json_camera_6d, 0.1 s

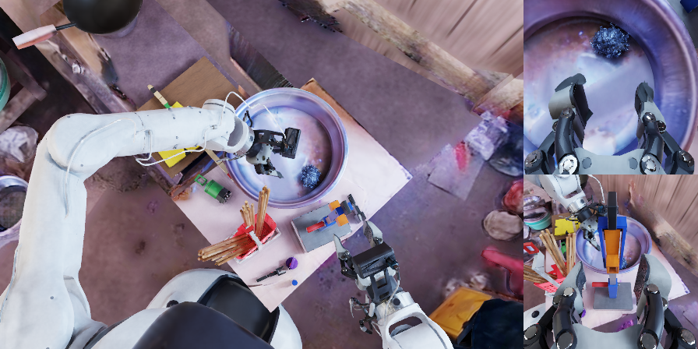R 179 114 848, -39 -80 46, 91 -39 9, 62. L 52 -29 1112, 65 34 68, -22 94 -25, 55. Camera 1176, 0 -23 -97
{"right": {"position": [0.179, 0.114, 0.848], "rotation": [-0.110, -0.451, -0.886, 0.915, -0.395, 0.088], "gripper": 0.062}, "left": {"position": [0.052, -0.029, 1.112], "rotation": [0.726, -0.016, -0.688, -0.220, 0.942, -0.253], "gripper": 0.055}}

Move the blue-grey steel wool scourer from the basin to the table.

{"right": {"position": [0.179, 0.114, 0.848], "rotation": [-0.109, -0.452, -0.885, 0.915, -0.394, 0.089], "gripper": 0.063}, "left": {"position": [0.074, -0.023, 1.120], "rotation": [0.767, 0.032, -0.641, -0.233, 0.944, -0.232], "gripper": 0.056}}
